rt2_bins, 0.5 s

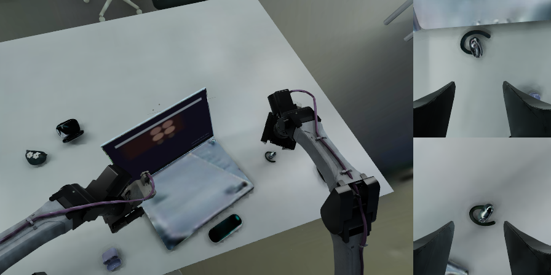R 489 -256 70, 36 -11 -93, -30 -95 0, 60. L 223 229 80, 17 -25 -95, -83 -55 -1, 58. Camera 64 -19 895, 47 0 -88, 4 -100 1

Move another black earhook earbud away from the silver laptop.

0 128 128 129 128 127 128 78 137 125 124 126 126 86 87
